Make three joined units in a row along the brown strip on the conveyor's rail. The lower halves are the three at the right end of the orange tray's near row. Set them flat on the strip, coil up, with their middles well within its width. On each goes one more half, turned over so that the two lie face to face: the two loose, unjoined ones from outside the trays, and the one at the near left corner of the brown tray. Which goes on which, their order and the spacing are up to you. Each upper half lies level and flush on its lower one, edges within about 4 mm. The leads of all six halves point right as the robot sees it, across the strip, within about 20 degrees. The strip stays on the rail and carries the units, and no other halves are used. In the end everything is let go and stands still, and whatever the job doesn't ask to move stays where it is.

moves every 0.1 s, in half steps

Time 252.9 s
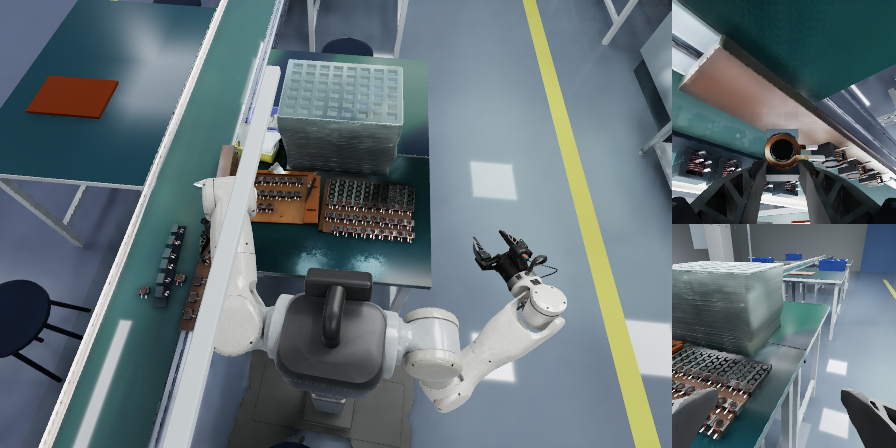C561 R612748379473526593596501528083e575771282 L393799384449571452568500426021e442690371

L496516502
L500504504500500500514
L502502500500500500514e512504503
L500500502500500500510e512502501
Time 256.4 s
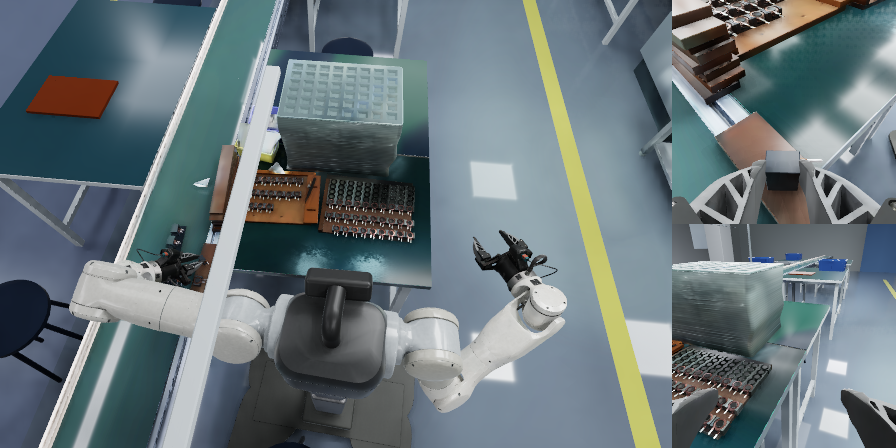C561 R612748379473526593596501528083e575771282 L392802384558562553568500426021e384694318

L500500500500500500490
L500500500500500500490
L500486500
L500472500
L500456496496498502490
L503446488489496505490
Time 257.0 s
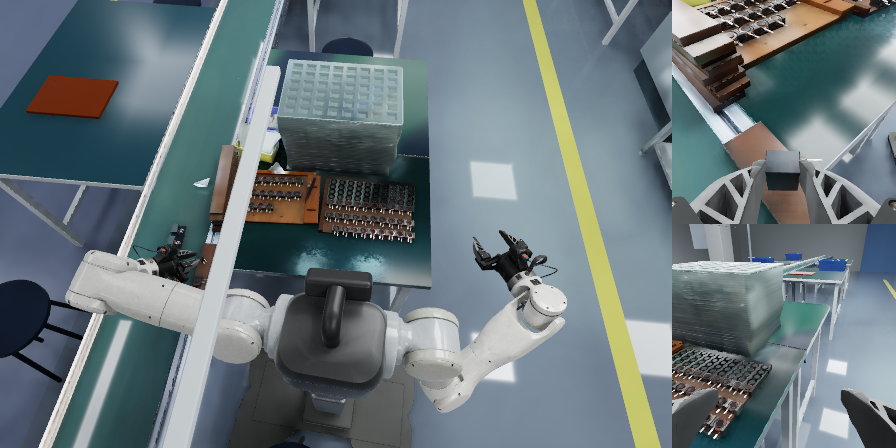C561 R612748379473526593596501528083e575771282 L391795383556564553569499428021e387686320

L503462470473492513490
L500486454458484518490e544410520
L502498442450480523490e552418523
L502500440445478527490
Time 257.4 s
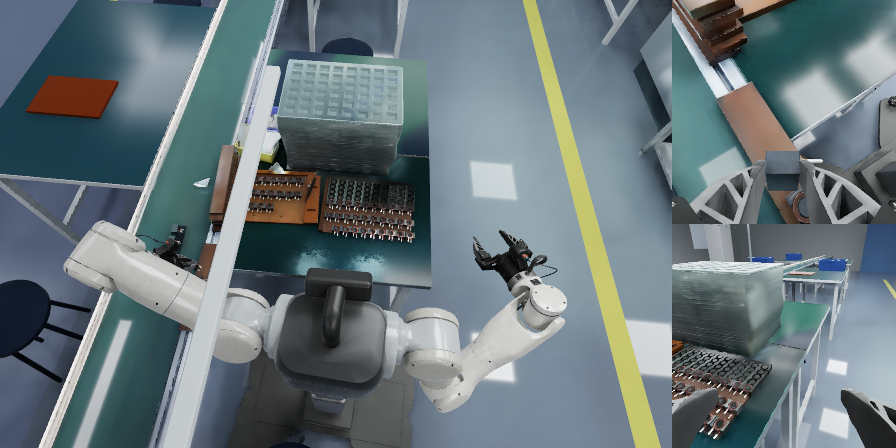C561 R612748379473526593596501528083e575771282 L390792374538586534579490440021e397668326

L504502438443478527490
L504504436443478525490
L502504438443478527490
L500504440443480527490
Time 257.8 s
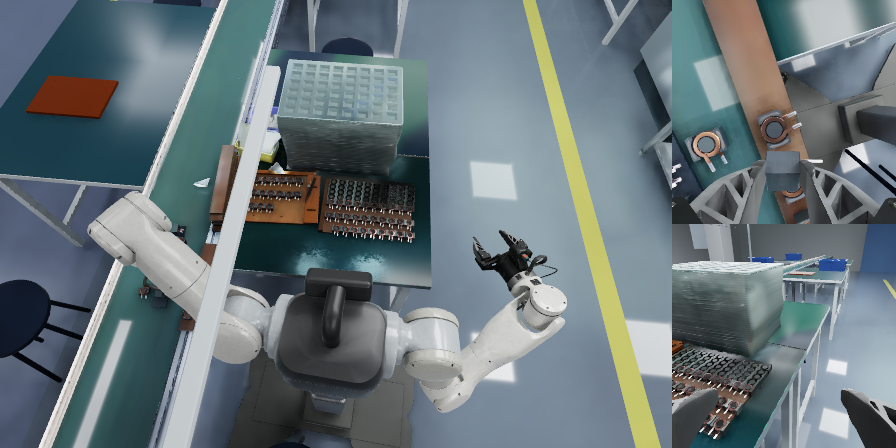C561 R612748379473526593596501528083e575771282 L389792360516599499591485461021e410660337

L500504438443480527490
L498502438443478527490
L496502441443480527490e530536561
L495502443443480529490e528552563
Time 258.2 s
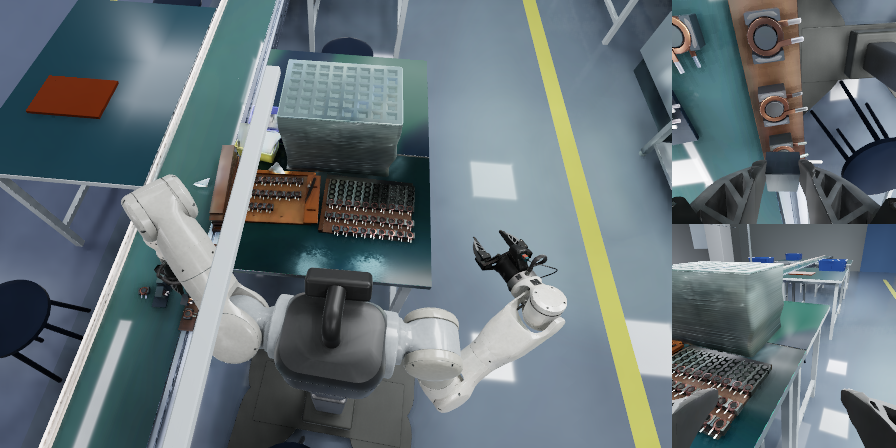C561 R612748379473526593596501528083e575771282 L389792346500590457598492483021e418665350

L496514457456484524490
L495526467464488517490
L494530479479494510490
L496532496494498503490e523544534
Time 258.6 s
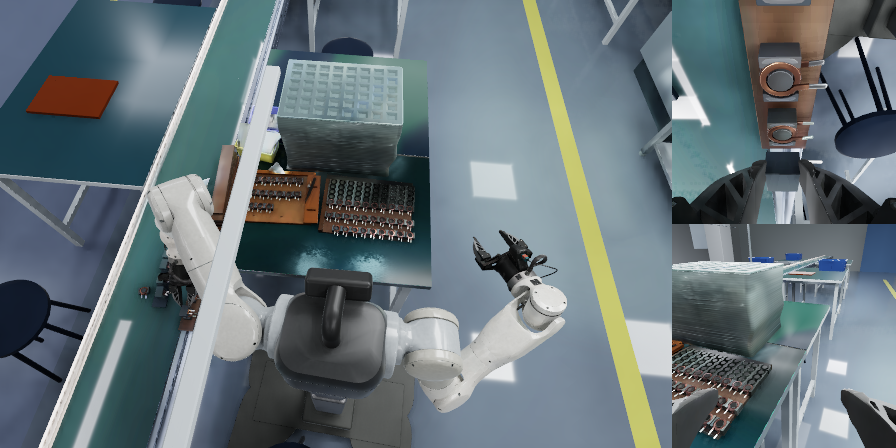C561 R612748379473526593596501528083e575771282 L388797340495579439600500492021e421676360

L498518500e522524522
L496504498
hold
hold
L498508502
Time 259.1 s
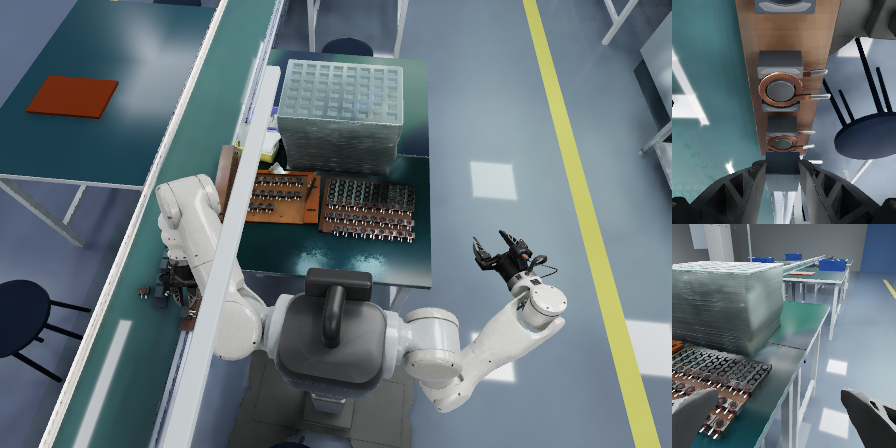C561 R612748379473526593596501528083e575771282 L388799340495579439600500492021e424679362

L498518504
L500518504
L498514502e519518516
L500508500500502500514e519514514
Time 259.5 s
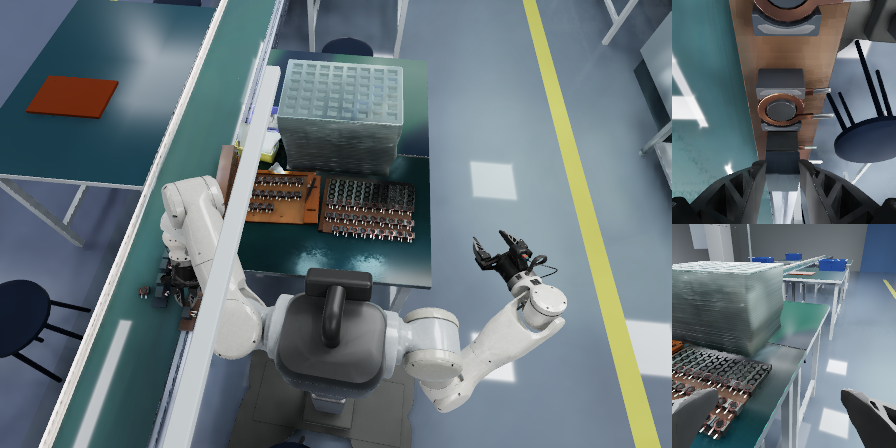C561 R612748379473526593596501528083e575771282 L388802341495579439600500492022e425682364

L496502498498502502514
L498500498500500502510
hold
hold
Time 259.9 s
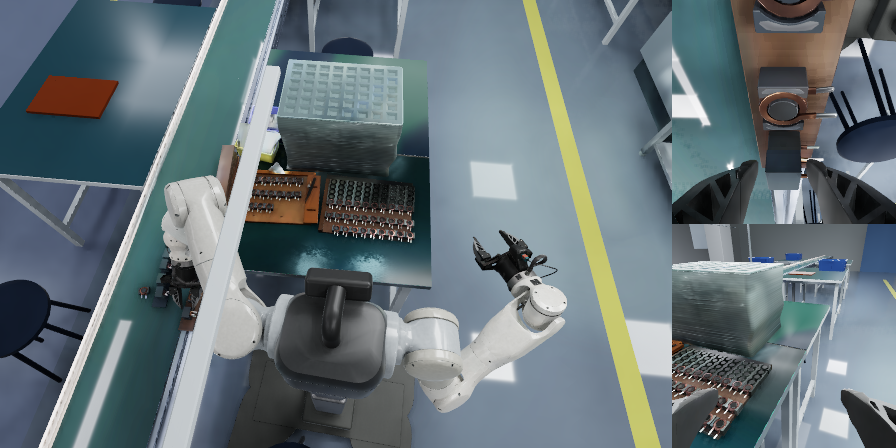C561 R612748379473526593596501528083e575771282 L388802341494579439600501492033e426682365

hold
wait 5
L502488504
L501476508
L500460516500506496500
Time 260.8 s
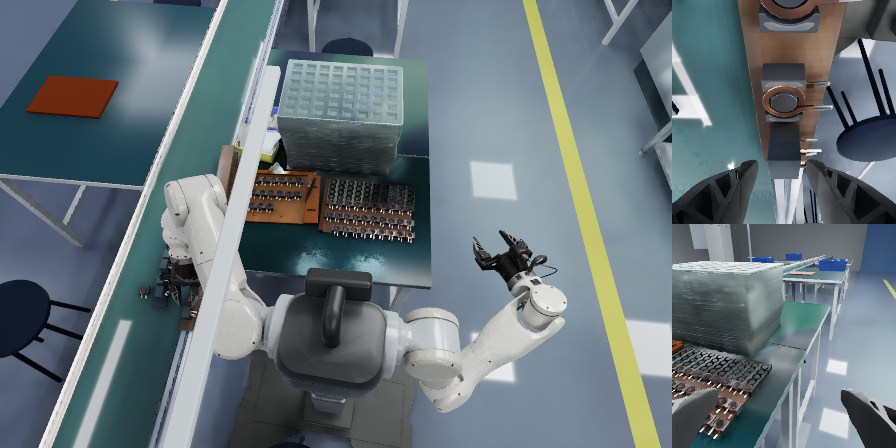C561 R612748379473526593596501528083e575771282 L388798342494579439600500490033e427679364

L500452520503512494500
L495466530511530489500e519456488
L493484531514546483500e512458483
L493494529514552479500
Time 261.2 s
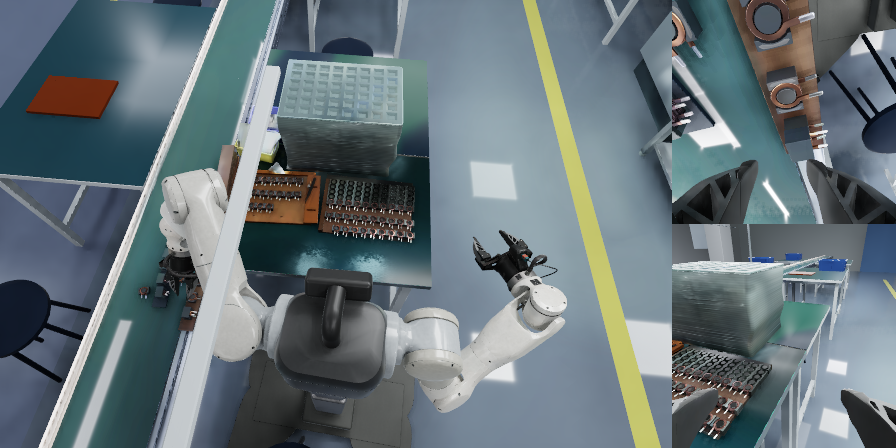C561 R612748379473526593596501528083e575771282 L386792349486584448593493464033e429670360

L495504532518556478500
L495506530518556478500
L493504527516554477500
L491502529518556478500
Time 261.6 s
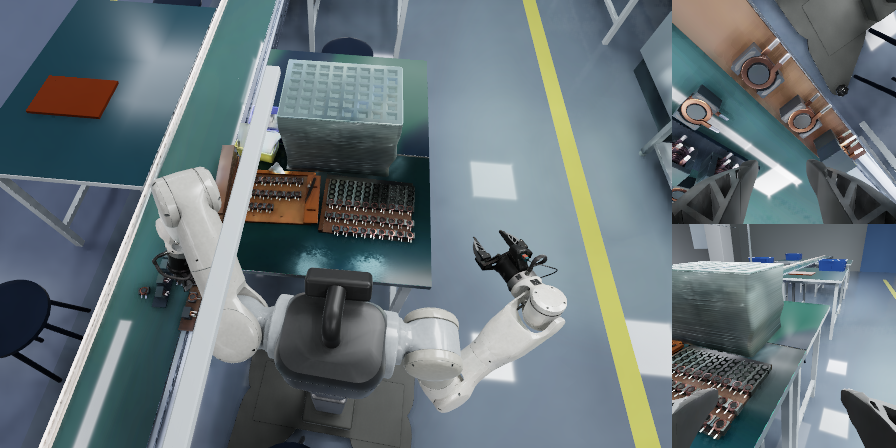C561 R612748379473526593596501528083e575771282 L384793356482593468566487426034e427664355

L491504529518556478500e467476465
L493504527516556477500e461482464
L495504532518556478500
L493504531518554478500
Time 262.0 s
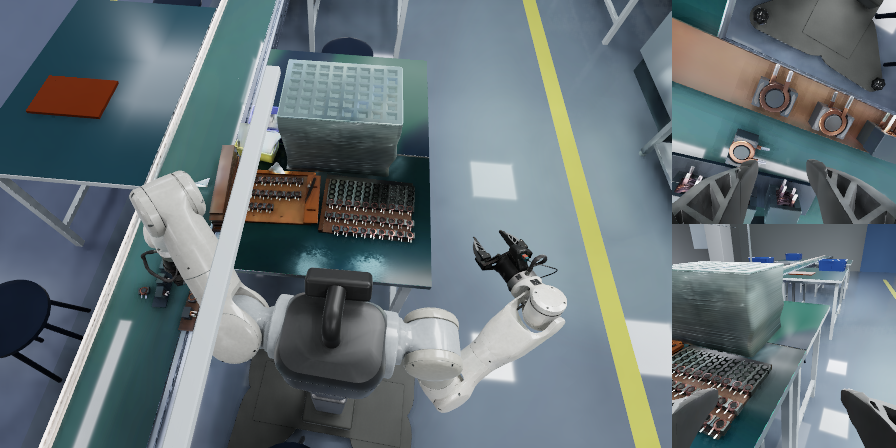C561 R612748379473526593596501528083e575771282 L382794363489599488526491404034e421661349

L491504529518554478500
L489516527516546481500
L490528521511536487500
L493532509507520493500
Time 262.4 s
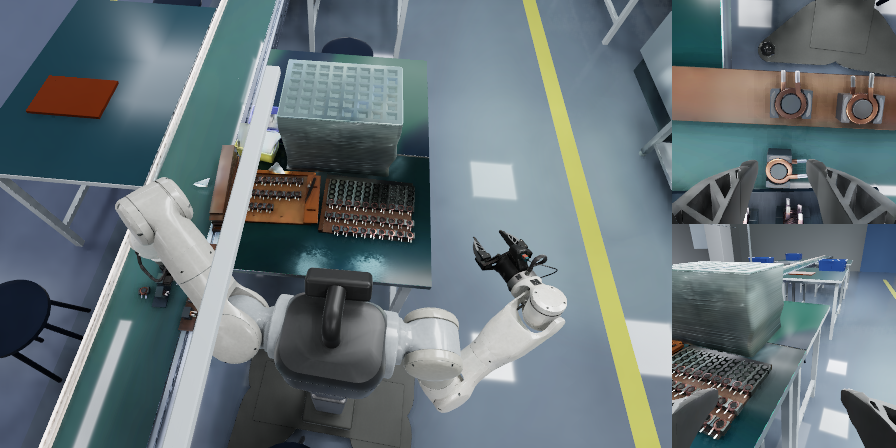C561 R612748379473526593596501528083e575771282 L381798368499600500494500400034e415664347

L496530504502506498500e472522495
L500518502e482512494
L500504502
hold
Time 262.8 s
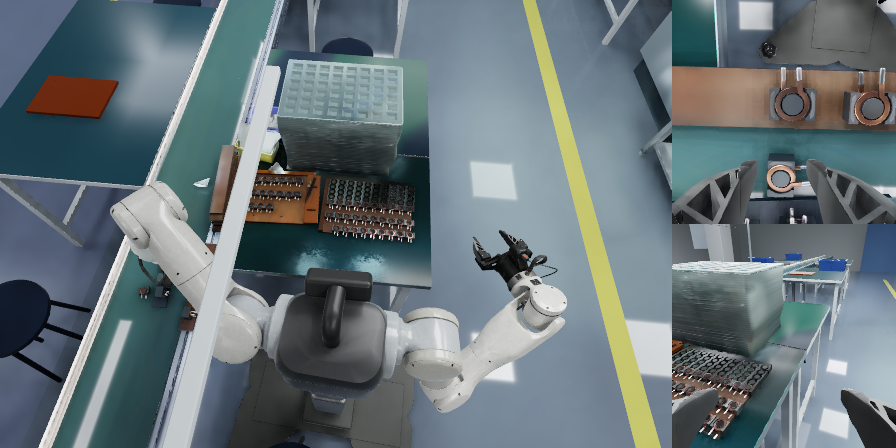C561 R612748379473526593596501528083e575771282 L381800369500600500493500400034e412666347

hold
L500500502496508500500
L500500504494514497500
L501502506488530497500
L499502506484544496500
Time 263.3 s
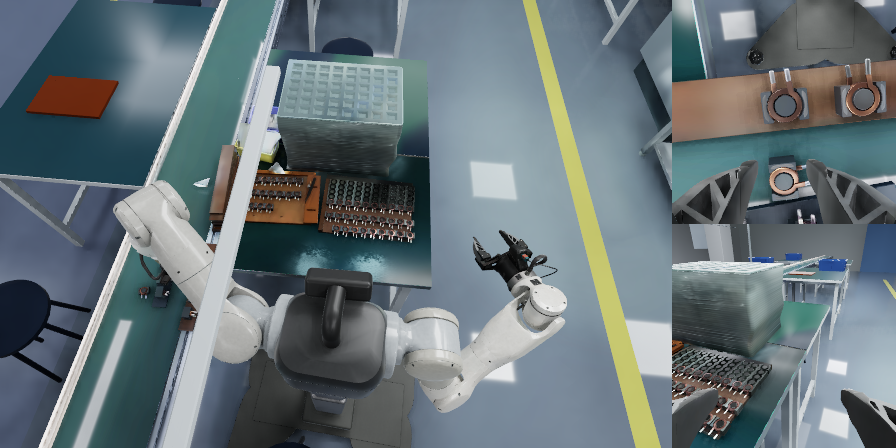C561 R612748379473526593596501528083e575771282 L381801369501600493475494403034e412668348

L499500512480554496500
L499500512478560496500
L498500516478560496500e497526514
L499502514476560494500e491526511
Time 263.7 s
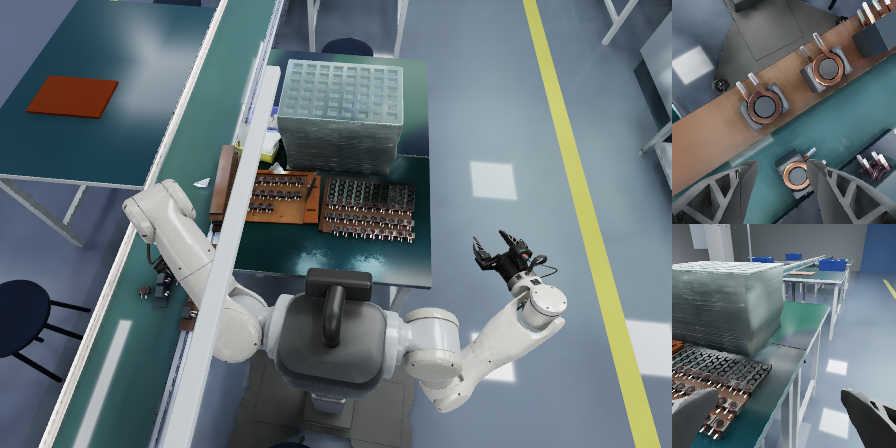C561 R612748379473526593596501528083e575771282 L381800371498597476435481426034e413672352

L499502514478560494500
L500502516478560494500
L503502514476560494500
L501504514478560494500
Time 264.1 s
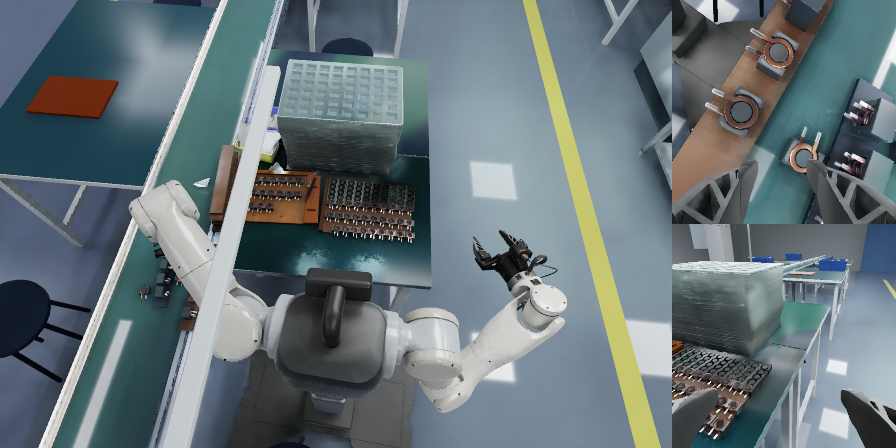C561 R612748379473526593596501528083e575771282 L380800373487592462409474468034e413678355

L501504512478558494500
L503502512476558494500
L505502513477560492500
L505504513479558492500e528514525
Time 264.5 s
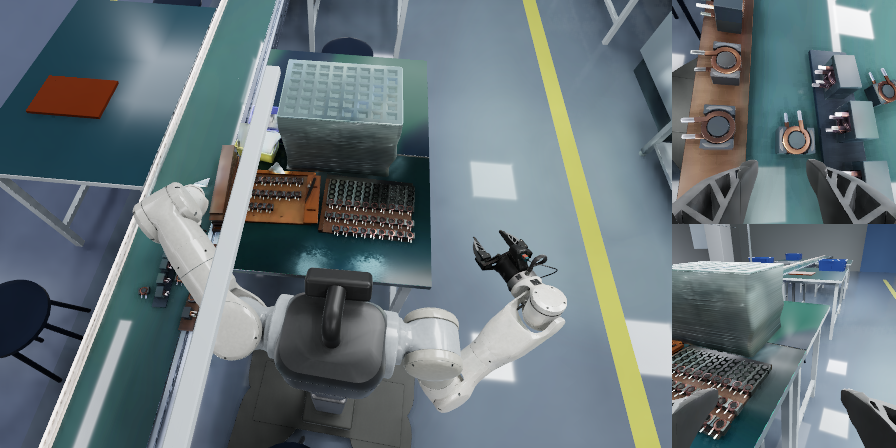C561 R612748379473526593596501528083e575771282 L380800375472585456404477516034e414682358

L503502510480554494500
L501502510482548494500
L504504504486532497500e545502528
L504504502492520499500e551500529
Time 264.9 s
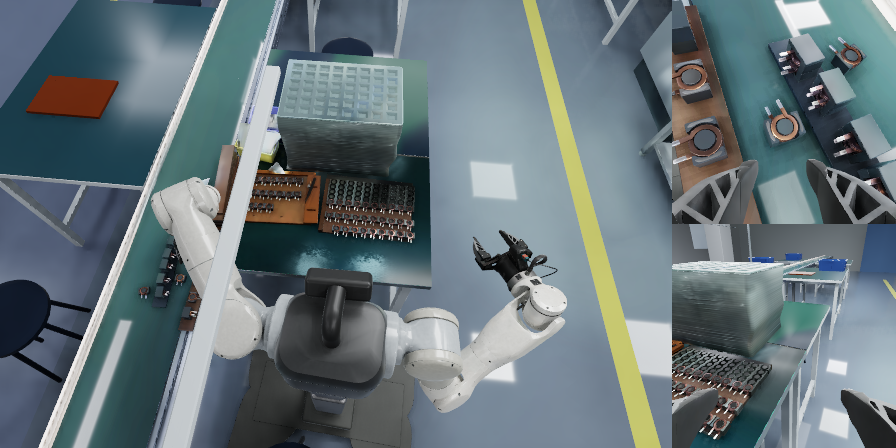C561 R612748379473526593596501528083e575771282 L381800378462582457413484547034e421683362

L498500498496510500500
L499500494
hold
hold
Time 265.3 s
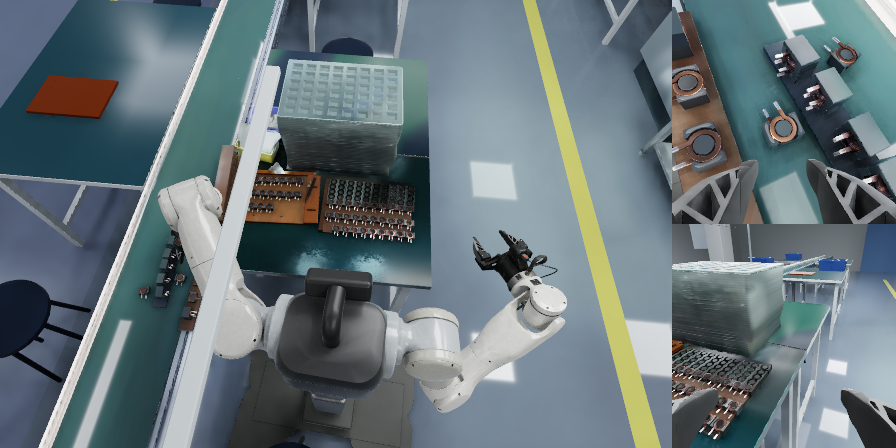C561 R612748379473526593596501528083e575771282 L381800377461581457414484549034e423683364

hold
L498502498502494500500
L498502496504486502500
L499500494512470503500e510498505
L501500494518456504500e512496503
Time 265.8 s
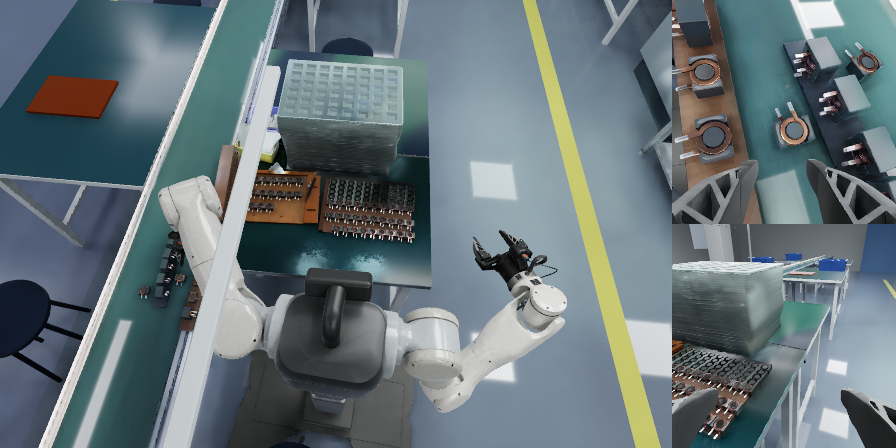C561 R612748379473526593596501528083e575771282 L381801376468584456407481532034e423682364

L495496493519448508500
L497498492522442506500
L497500488522440506500
L497500486522440506500e512488501
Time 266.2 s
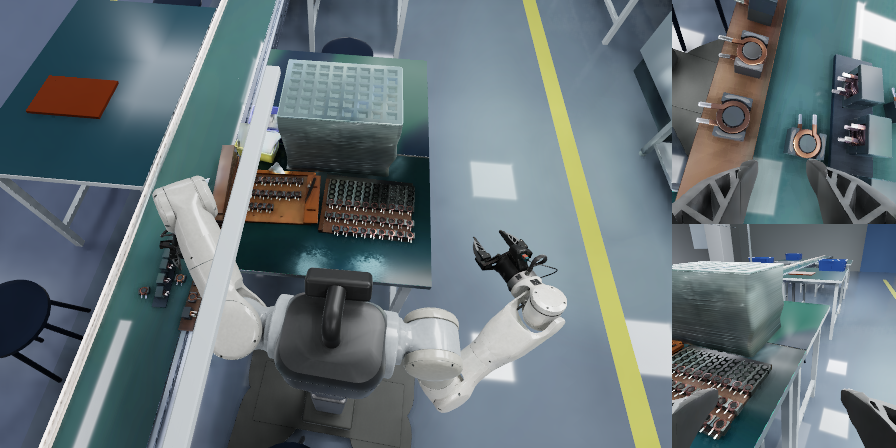C561 R612748379473526593596501528083e575771282 L382801375483590460404476486034e422680362

L497500488522440506500e516486502
L495496487521442508500
L497498488522442506500
L497500486522440506500
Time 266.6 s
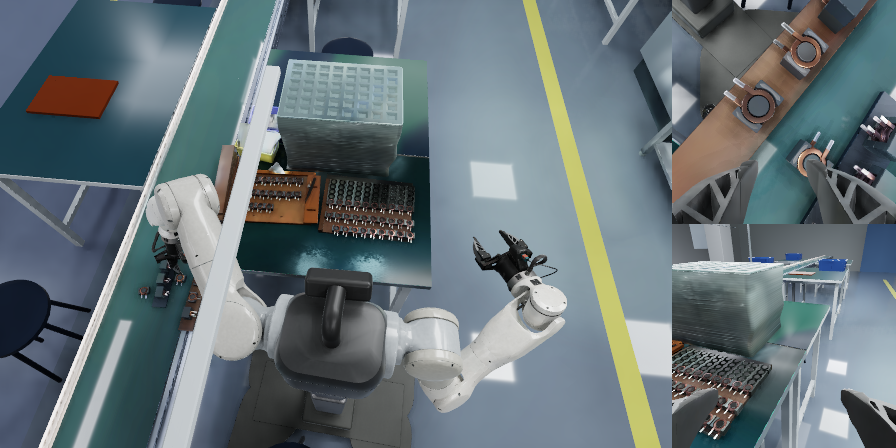C561 R612748379473526593596501528083e575771282 L381801373496596471422479441034e423677361

L497500486522440506500
L500498484522440506500e482472476
L499498486522440506500e477470472
L504502484522440504500
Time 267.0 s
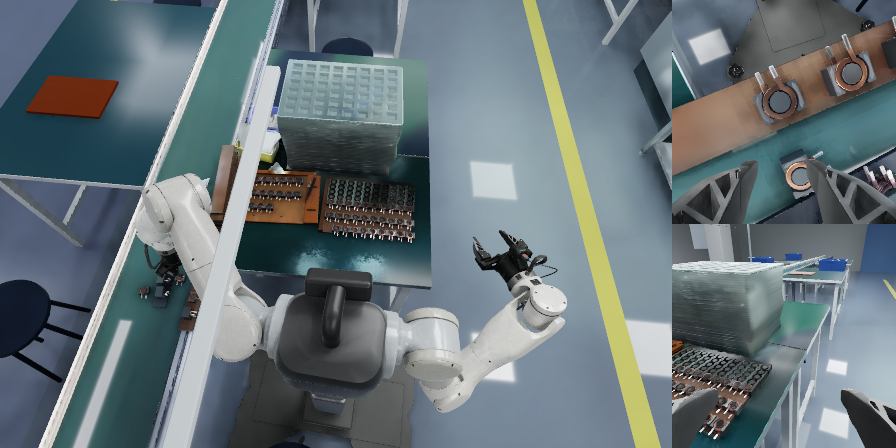C561 R612748379473526593596501528083e575771282 L381801371500599488458489410034e421672357

L501502486520446504500
L502500484516452502500
L503500488512466501500
L503500492506480501500
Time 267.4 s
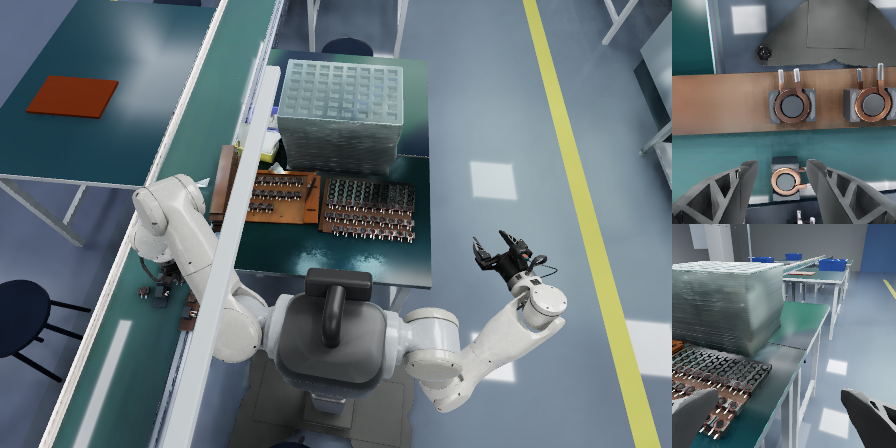C561 R612748379473526593596501528083e575771282 L381801369500600499487499401034e419668354

L502502498502490500500
Le491496491
Le491496491
hold
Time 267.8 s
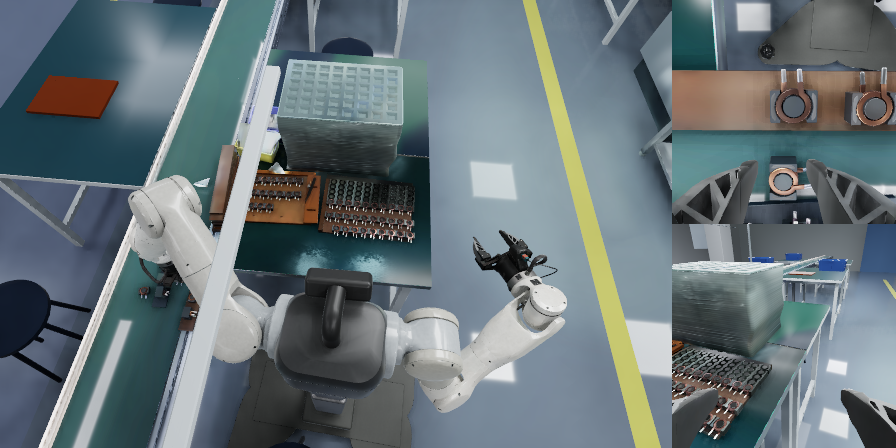C561 R612748379473526593596501528083e575771282 L381801369500600500490500400034e418668352

hold
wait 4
L500500500498508500500
L500500500496514500500
L499498508490530497500
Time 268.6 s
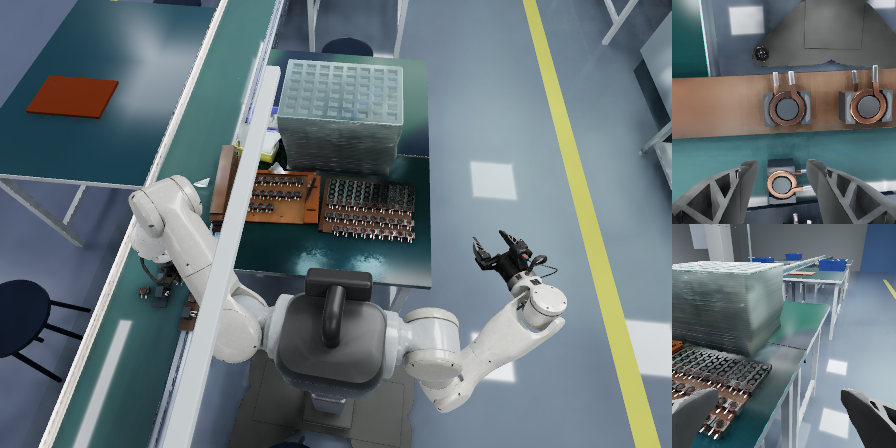C561 R612748379473526593596501528083e575771282 L381801368501600496481497402034e418669353

L499498512484544496500
L496498516480552496500
L499498514478558496500
L496498516478560496500e493520507
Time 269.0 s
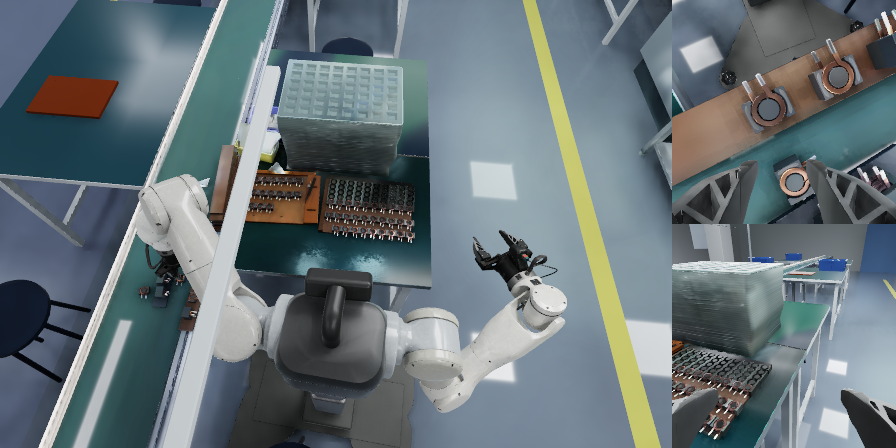C561 R612748379473526593596501528083e575771282 L381801370500598480444483419034e419672357

L498500516478560494500e486520503
L498500516478560494500
L500500518478560494500
L500500516478558494500
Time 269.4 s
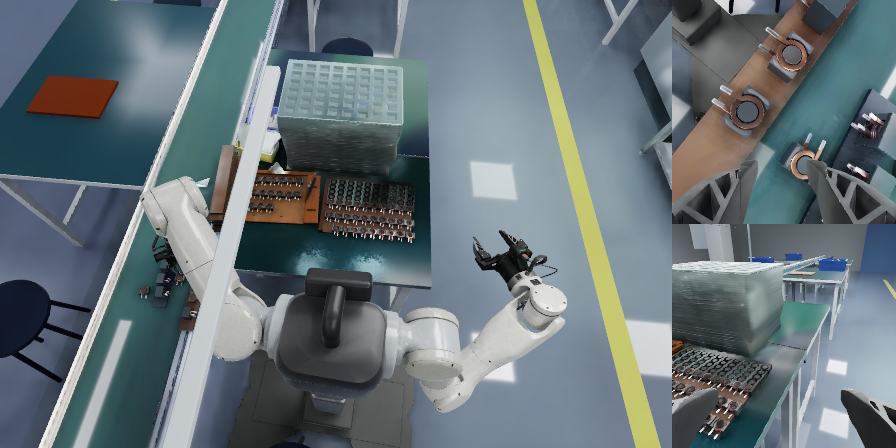C561 R612748379473526593596501528083e575771282 L381801372491593465413475457034e418677358

L501500514478558494500
L501500514478558494500
L503502514478558494500
L503502512476558494500
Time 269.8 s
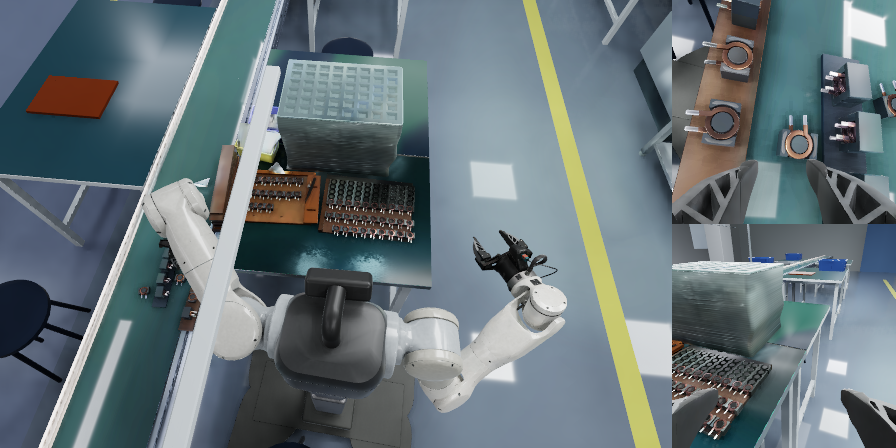C561 R612748379473526593596501528083e575771282 L380800375476587457403475505034e418681360

L503500512477558492500e530516523
L503500510480552494500e547510531
L497498508482548498500
L498502500486532497500
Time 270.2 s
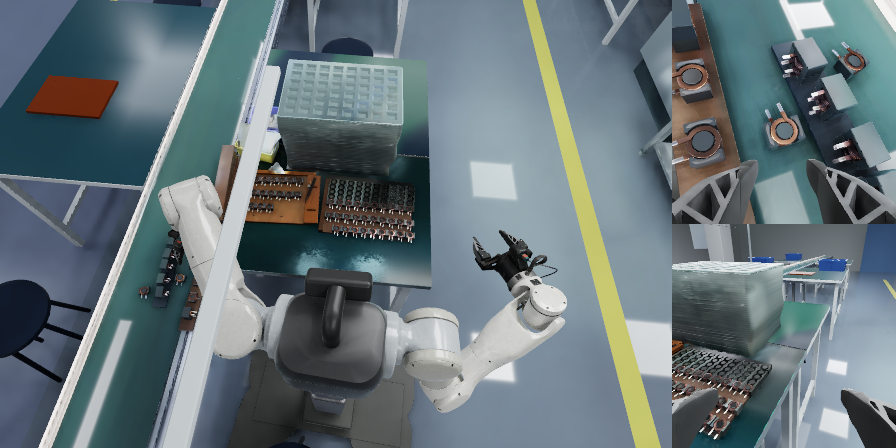C561 R612748379473526593596501528083e575771282 L380800377462582457412483543034e424683364

L502502500490518497500e540508520
L502500502496508500500e535504515
hold
L496498498
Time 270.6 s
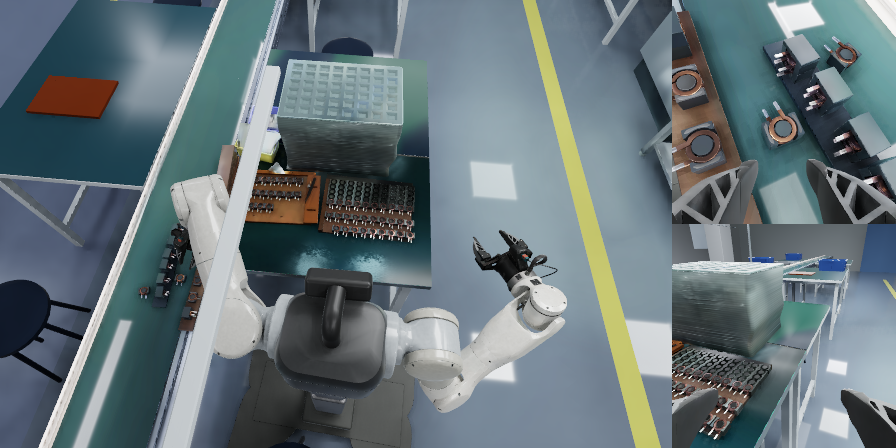C561 R612748379473526593596501528083e575771282 L381801377460581457414484549034e429683366

hold
hold
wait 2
L500500498502494500500
L500500498504486500500
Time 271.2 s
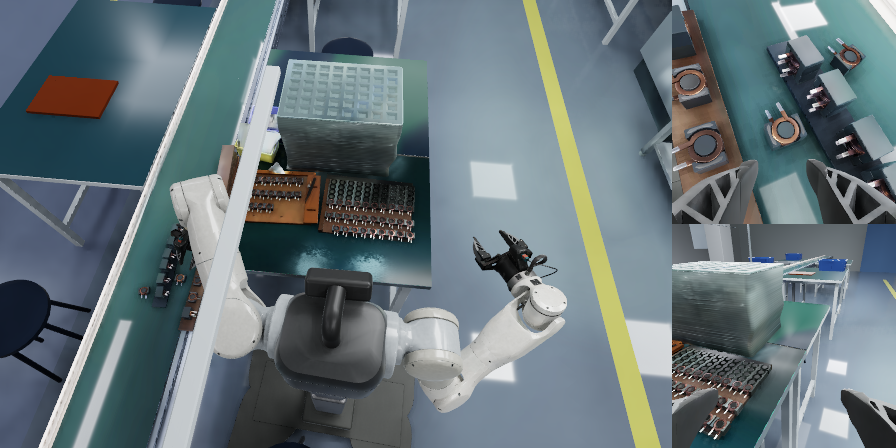C561 R612748379473526593596501528083e575771282 L381801377462581456413484546034e428683366

L498500496512470503500
L499500494518456506500e506498501
L499498492520448506500e510496503
L495498493521444508500
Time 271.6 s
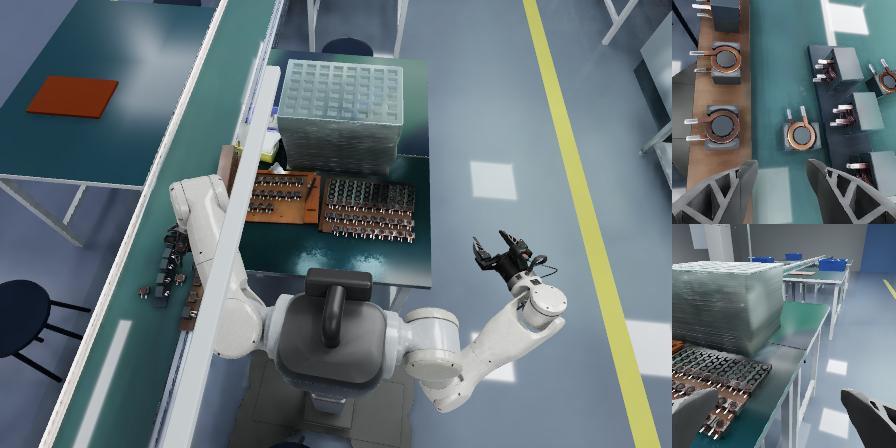C561 R612748379473526593596501528083e575771282 L381801376475587457403477510034e428682366

L495498487522440506500
L497498486522440506500
L497498488522440506500e504488498
L497500488522440506500e506488499
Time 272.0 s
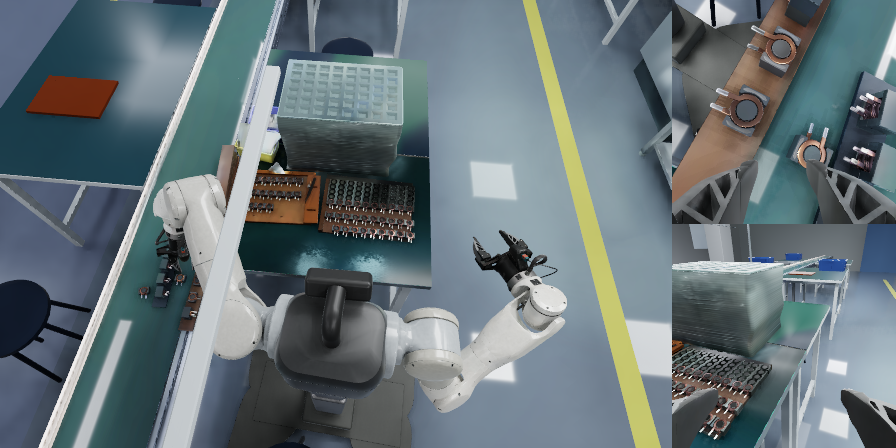C561 R612748379473526593596501528083e575771282 L382801374491593464411476461034e426680364

L495498487521442508500
L497498486522442506500
L499498486522440506500
L499500486522440506500
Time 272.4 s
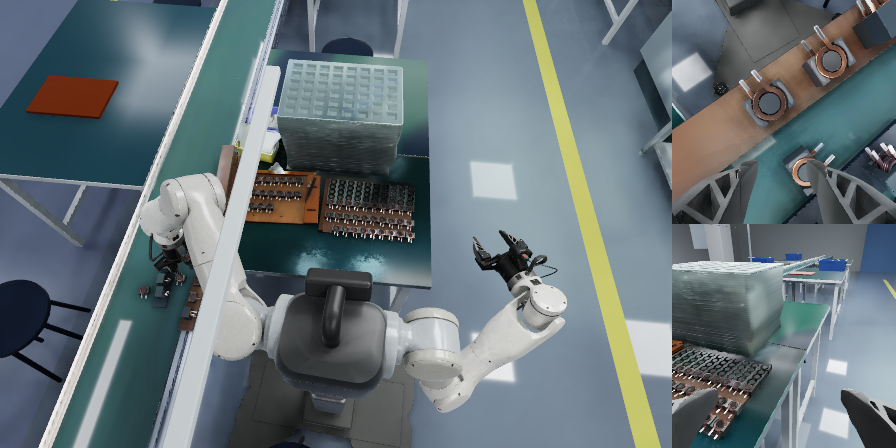C561 R612748379473526593596501528083e575771282 L381801372499598480440483422034e426676362

L499500486522440506500e478470474
L500498484522440506500e473466469
L505500486520446502500
L503500486516452504500
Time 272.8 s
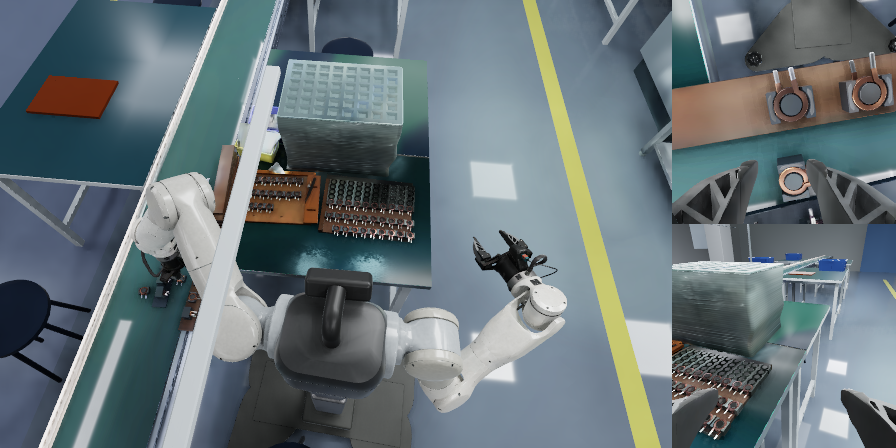C561 R612748379473526593596501528083e575771282 L381801370501600496479496402034e423671358

L501500490510466503500
L503500492506480501500
L500502496504492500500e489494489
Le491496493
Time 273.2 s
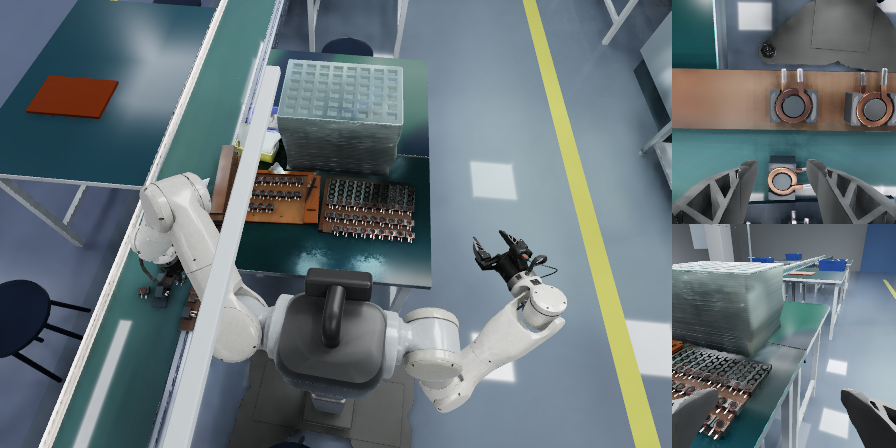C561 R612748379473526593596501528083e575771282 L381801369500600500492500400034e421669356

hold
hold
hold
L502500502496508500500
L502500502494514499500
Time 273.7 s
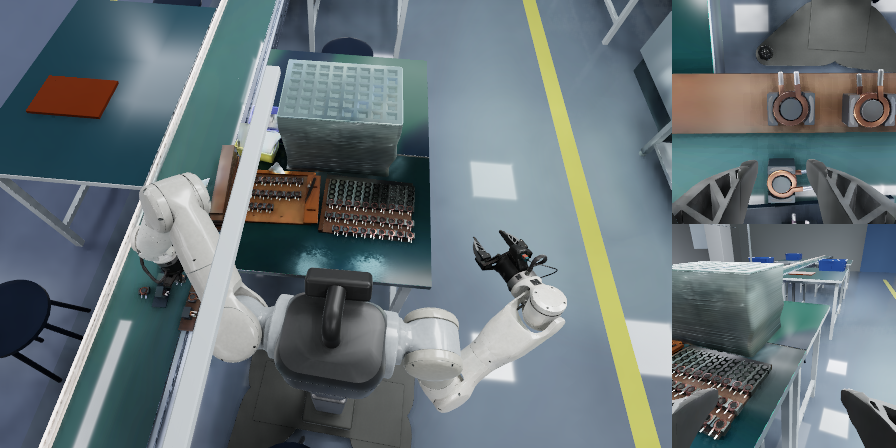C561 R612748379473526593596501528083e575771282 L381801369500600499488499401034e421670356

L499498508490530497500
L499500508484544494500
L497500514480554496500
L498498516478560496500
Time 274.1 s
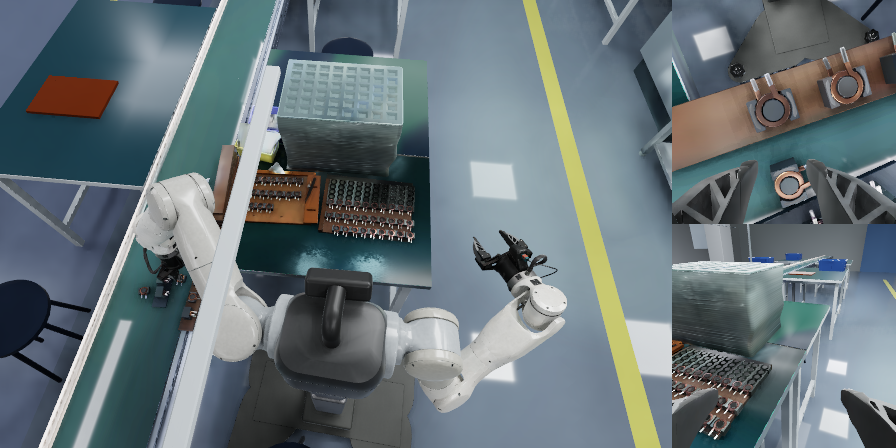C561 R612748379473526593596501528083e575771282 L381801369501599484454486412034e422673358

L498498518478560494500e490516503
L498500518478560494500e482514498
L498500518480560494500
L500500518480560494500
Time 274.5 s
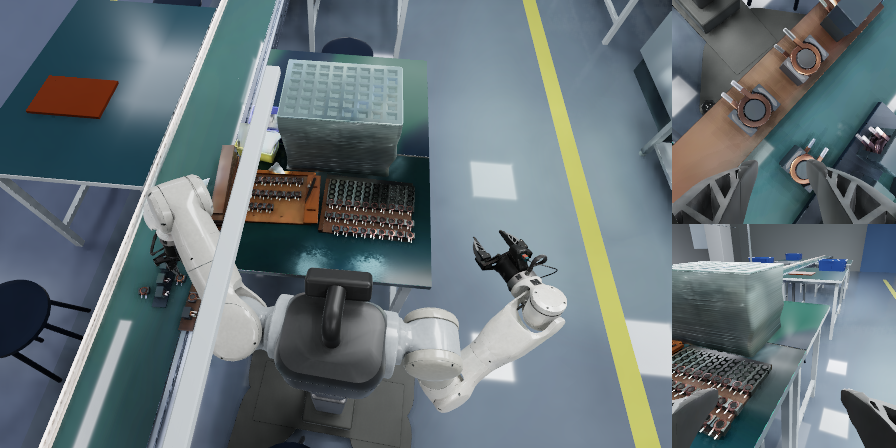C561 R612748379473526593596501528083e575771282 L381801372494595468419477446034e421676359

L501500514478560494500
L501502514478560494500
L501502514478558494500
L501502512476558494500
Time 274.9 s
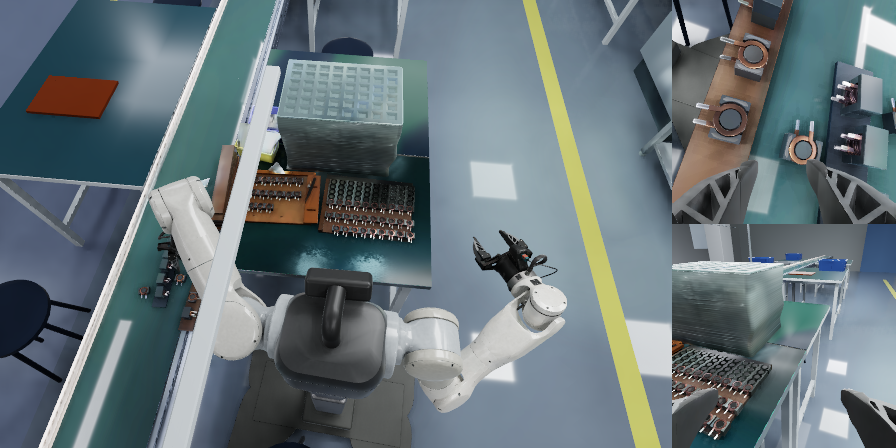C561 R612748379473526593596501528083e575771282 L381800374480588458404475493034e421680361

L501502512476560494500
L503502512478558494500
L503500510480552494500e548510527
L505500511482548494500e563510532
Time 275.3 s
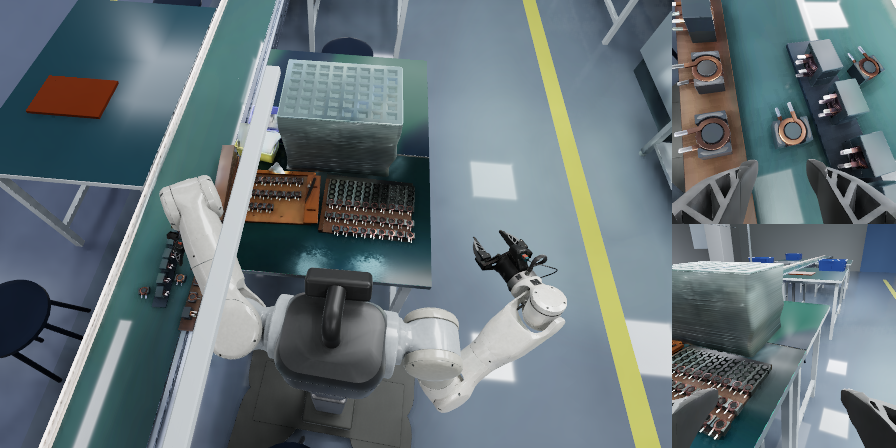C561 R612748379473526593596501528083e575771282 L381800377465583456409481537034e425682364

L498500504486534499500
L496502498490518499500
L498500498496508500500
Le516502506
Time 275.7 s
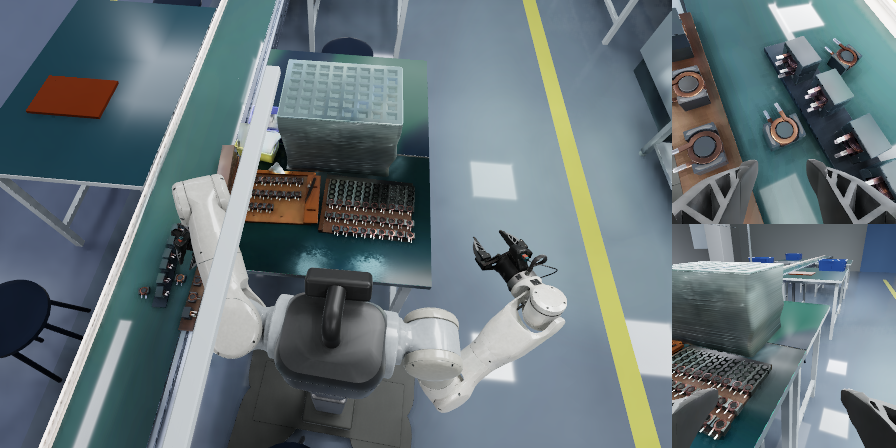C561 R612748379473526593596501528083e575771282 L381800377460581457414484549034e430683367

Le514502505
hold
hold
hold
L500500496502492500500
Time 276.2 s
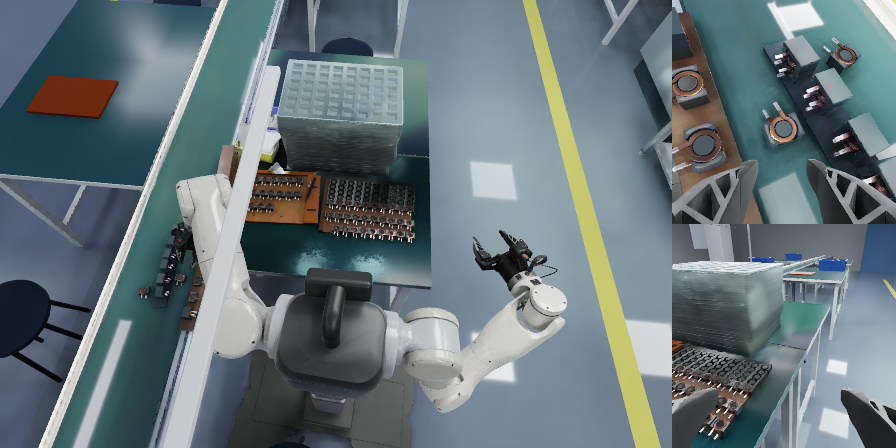C561 R612748379473526593596501528083e575771282 L381800377461581457414484548034e431683367

L500500496504486500500
L496500498512472503500
L496498498518458506500e500498500
L497496494520448506500e502496500
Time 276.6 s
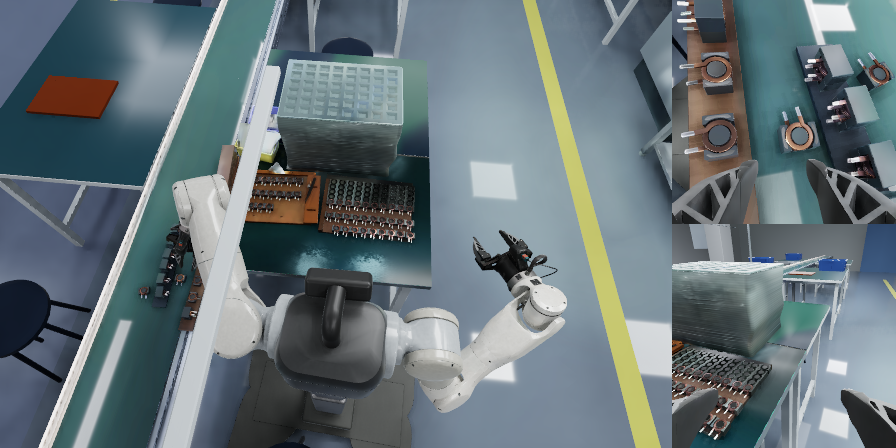C561 R612748379473526593596501528083e575771282 L382801375471585455405479522034e429683366

L494498495523444508500
L493498491524440506500
L495496487522440506500
L497496490522440506500e504488496
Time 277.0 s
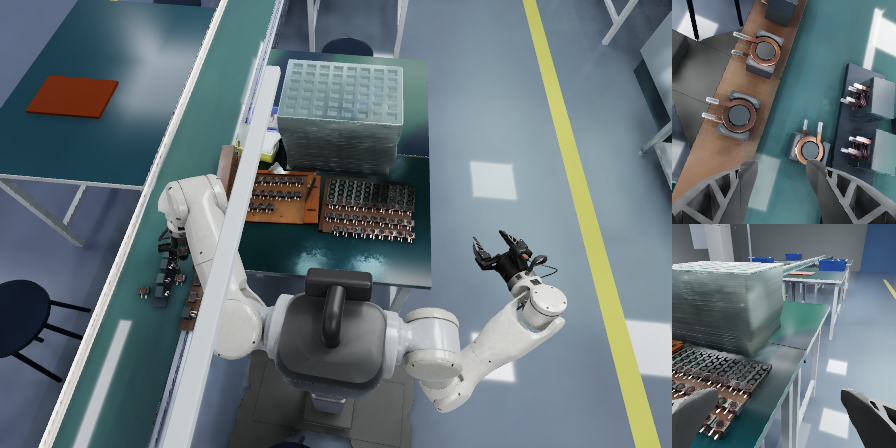C561 R612748379473526593596501528083e575771282 L382801374487591461407476474034e427681365

L497498490524440506500e506486497
L495498489523440508500
L497498488522440506500
L497498490522442506500
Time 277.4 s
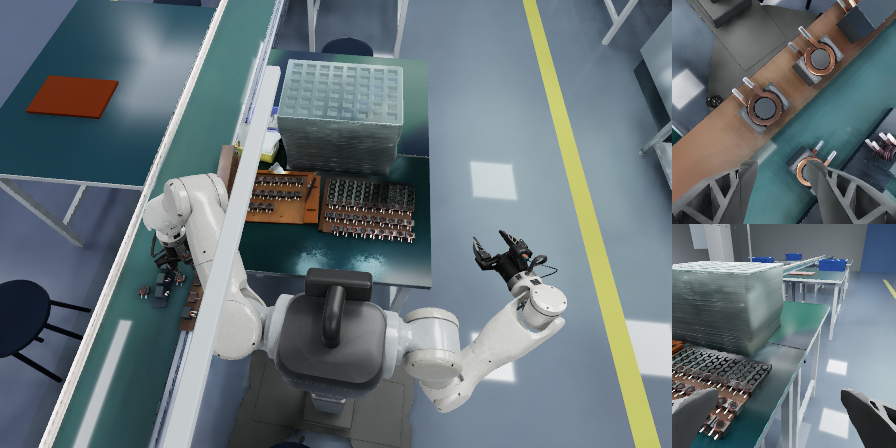C561 R612748379473526593596501528083e575771282 L382801372498597475430481431034e427678363

L495496489521440508500
L497496488522440506500e478468474
L497498486522442506500e471464469
L503500488522446504500
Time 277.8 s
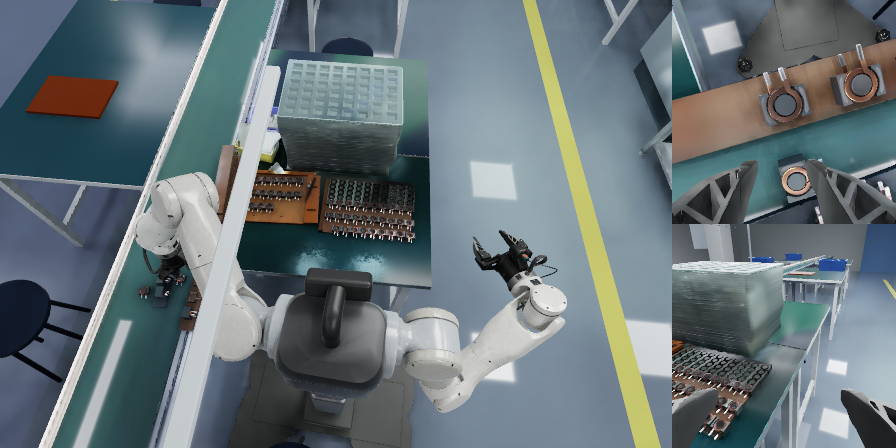C561 R612748379473526593596501528083e575771282 L381801370501600492468493405034e424672359

L501498488518452504500
L499498490512466503500
L499498494506480503500
L500500498502490500500
